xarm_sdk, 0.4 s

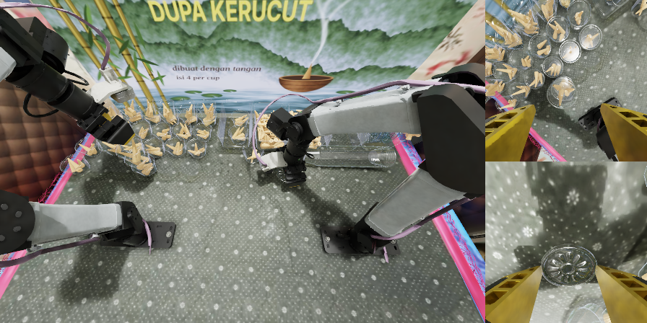R 215 -134 12, 0 -1 -100, 98 21 0, 74. L 217 335 215, 20 -15 -97, -58 -81 1, 90. Camera -82 5 557, 52 2 -85, 3 -100 -1
right.set_servo_cartesian([214.7, -134.0, 12.2, -180.0, 0.4, 102.3])
right.set_gripper_position(669)
left.set_servo_cartesian([217.1, 335.1, 214.7, 179.4, -14.5, -35.5])
left.set_gripper_position(809)

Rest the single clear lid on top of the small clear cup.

right.set_servo_cartesian([214.6, -134.7, 52.6, -179.3, 0.9, 100.6])
right.set_gripper_position(628)
left.set_servo_cartesian([217.1, 335.1, 214.6, 179.4, -14.5, -35.5])
left.set_gripper_position(813)
